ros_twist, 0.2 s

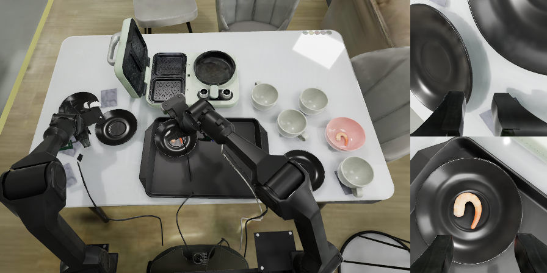R 399 59 114, 30 26 -92, 61 -79 -3, 48. L 450 428 59, 46 26 -85, -77 -36 -53, 20. Camera 7 -13 856, 44 1 -90, -1 -100 -1

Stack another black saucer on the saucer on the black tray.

right_twist: {linear: {x: 0.005, y: 0.090, z: -0.119}, angular: {x: -0.04, y: 0.02, z: 0.10}}
right_gripper: {position: 0.048}
left_twist: {linear: {x: 0.002, y: 0.000, z: -0.001}, angular: {x: 0.01, y: 0.01, z: -0.01}}
left_gripper: {position: 0.020}
